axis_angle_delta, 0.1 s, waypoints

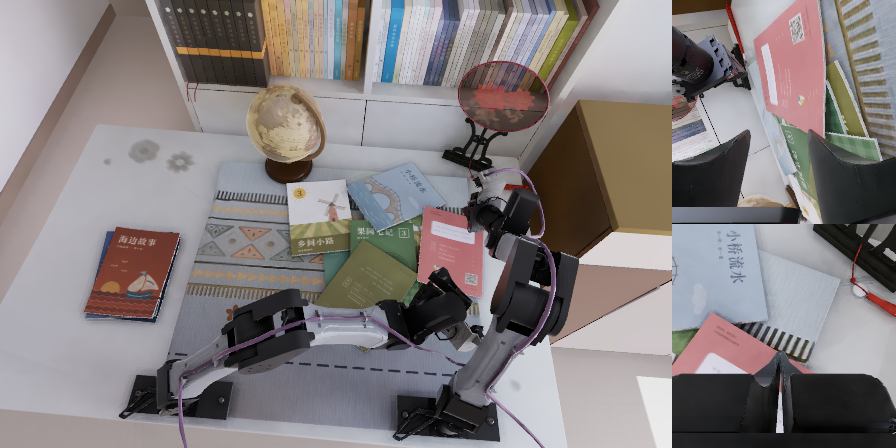R 498 -350 58, 83 33 -45, 38 -92 2, 0. L 276 -262 89, 65 -57 -50, -40 31 -86, 56. Camera -100 -35 966, 50 2 -87, 7 -100 2

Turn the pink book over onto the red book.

right position: -0.9 0.4 -4.3; rotation: 0.23 0.93 0.27 2.9
left position: 1.3 0.7 -3.9; rotation: 0.76 0.40 0.51 3.3; gripper: 5.7
